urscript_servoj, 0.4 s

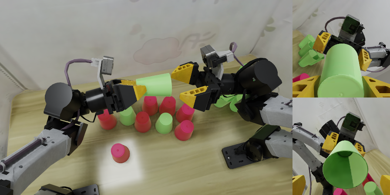R joints 22 64 14 64 -57 40, 196 -80 244, 17 98 13, 87 -9 -48, 86. L joints -31 80 28 61 58 -63, 213 18 246, 1 -100 8, -58 6 81, 45. Camera -5 61 713, 37 -10 -92, -25 -97 0
servoj([0.3806, 1.1228, 0.2432, 1.1152, -1.0028, 0.7056]) # right
rq_move(21) # right
servoj([-0.5334, 1.4031, 0.4938, 1.0635, 1.0209, -1.0956]) # left
rq_move(133) # left

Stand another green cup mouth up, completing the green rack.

servoj([0.5244, 1.1978, 0.3033, 1.0847, -0.8371, 0.6350]) # right
rq_move(18) # right
rq_move(161) # left
